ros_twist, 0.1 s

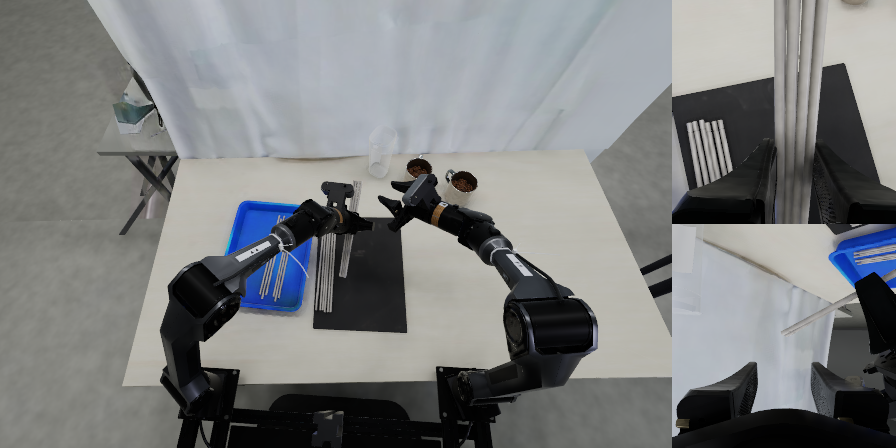R 419 -132 240, 64 68 -36, -75 66 -9, 44. L 390 -39 146, 41 -35 -84, -31 -92 23, 23. Camera -39 -18 928, 48 2 -88, 0 -100 -2

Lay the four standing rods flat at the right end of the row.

right_twist: {linear: {x: 0.000, y: 0.000, z: 0.000}, angular: {x: 0.00, y: 0.00, z: 0.00}}
right_gripper: {position: 0.044}
left_twist: {linear: {x: -0.072, y: 0.052, z: -0.134}, angular: {x: 0.49, y: 0.71, z: 0.34}}
left_gripper: {position: 0.017}
